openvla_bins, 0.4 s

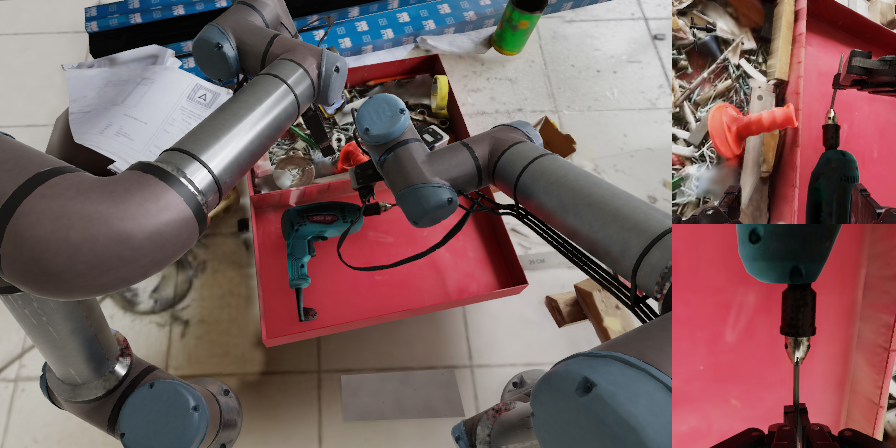R 156 -54 931, 30 31 90, -19 -90 38, 5. L -23 -156 910, 35 70 62, 22 58 -78, 87. Camera 944, -1 -38 -92

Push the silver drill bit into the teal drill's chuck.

129 129 131 125 111 135 0 128 128 128 128 128 128 255
